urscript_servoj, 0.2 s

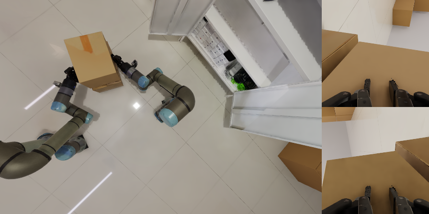R joints 107 -84 133 -211 -81 -82, 508 -139 326, 86 42 -30, -34 3 -94, 30. L joints 36 -82 129 -209 -73 75, 525 113 326, 78 -55 -30, 33 -3 94, 31. Camera 117 -159 1308, -8 -17 -98, -38 -91 18
servoj([1.8654, -1.4736, 2.3140, -3.6905, -1.4142, -1.4310]) # right
rq_move(168) # right
servoj([0.6290, -1.4272, 2.2467, -3.6453, -1.2669, 1.3083]) # left
rq_move(166) # left

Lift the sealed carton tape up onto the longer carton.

servoj([1.8586, -1.4474, 2.3102, -3.7367, -1.3933, -1.4453]) # right
rq_move(167) # right
servoj([0.6294, -1.4020, 2.2363, -3.6844, -1.2717, 1.3228]) # left
rq_move(167) # left
